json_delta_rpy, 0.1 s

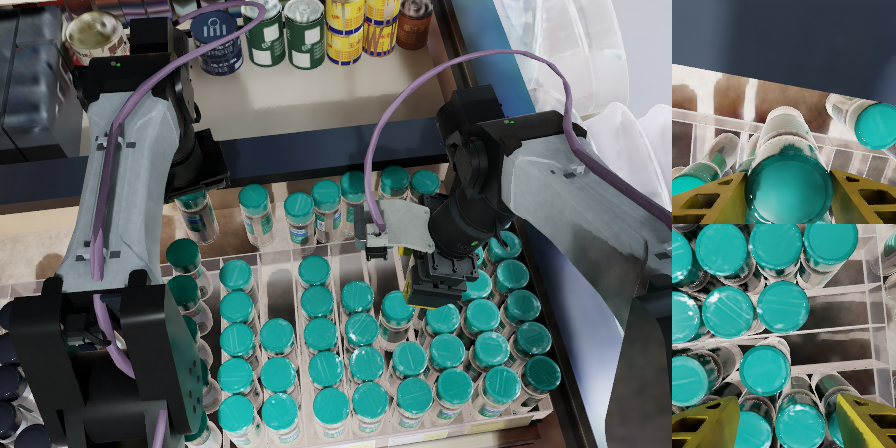R 394 -83 181, 3 39 -92, 100 -9 -1, 51. L 538 168 187, 23 5 -97, 22 -98 1, 42. Camera 106 43 801, 50 -7 -86, -14 -99 0

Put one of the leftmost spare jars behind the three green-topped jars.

{"right": {"position": {"x": 5.7, "y": -2.3, "z": 1.2}, "rotation": {"roll": 0.1, "pitch": 0.0, "yaw": -2.0}, "grip": 0.53}, "left": {"position": {"x": -2.4, "y": 0.1, "z": 12.9}, "rotation": {"roll": -0.3, "pitch": -1.2, "yaw": 4.4}, "grip": 0.30}}
